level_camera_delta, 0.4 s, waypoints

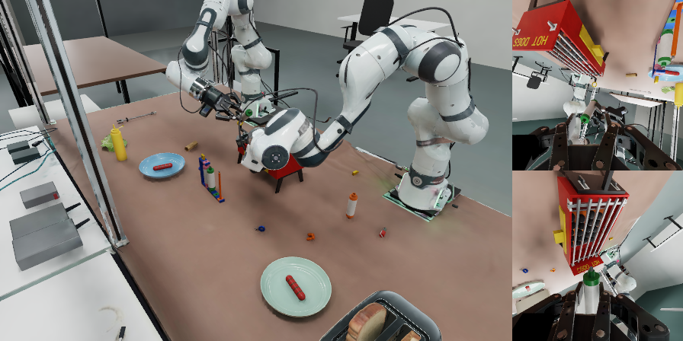R -56 530 1211, 84 43 -31, 52 -51 69, 28. L -17 521 1045, -18 27 95, -94 25 -25, 48. Camera 806, 0 55 84, 100 0 0

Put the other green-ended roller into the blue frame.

R514501451521516476473 L499499500500500500499
